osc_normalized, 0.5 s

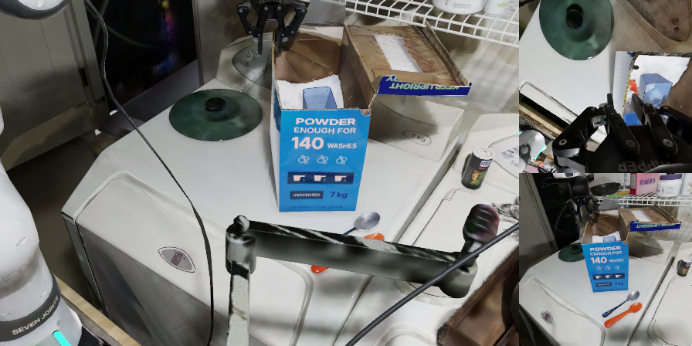R 606 -51 261, -1 3 -100, 67 -74 -3, 31. Camera -146 -599 706, 61 46 -64, 61 -79 0

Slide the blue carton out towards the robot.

[0.025, -0.015, -0.106, 0.001, 0.002, 0.003, 0.28]
